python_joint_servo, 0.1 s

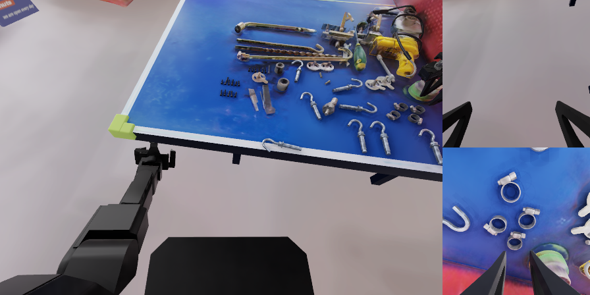R joints -93 56 110 -64 7 75 -15, 566 -488 49, -1 0 -100, 98 18 -1, 27. L joints 15 -6 -1 40 -3 2 1, 606 282 -289, 83 11 -55, 1 -98 -18, 99. Torso joints 151. Base. Camera 219 25 407, 50 0 -87, 0 -100 0
right.servo_j([-1.615, 0.972, 1.918, -1.110, 0.115, 1.307, -0.268])
right.gripper.move(0.027)
left.servo_j([0.261, -0.106, -0.014, 0.700, -0.060, 0.039, 0.018])
left.gripper.move(0.099)
torso.move(0.151)
base.move(0.000, 0.000, 0.000)

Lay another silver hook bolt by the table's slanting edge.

right.servo_j([-1.615, 0.930, 1.871, -1.112, 0.038, 1.340, -0.181])
base.move(0.000, 0.000, -0.001)
